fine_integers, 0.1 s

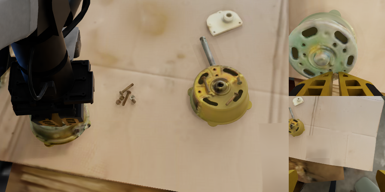R 278 -273 310, 46 1 -89, 0 -100 -1, 94. L 353 149 48, -4 0 -100, 9 -100 -1, 5. Camera -5 -12 705, 51 7 -86, 4 -100 -6
27814,-27299,30955,-30412,-18,-7403,9400,35315,14892,4766,-31339,-1337,579,495

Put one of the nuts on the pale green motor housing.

27816,-27298,30963,-30406,-20,-7430,9400,35545,14891,5981,-31405,-1203,70,1995
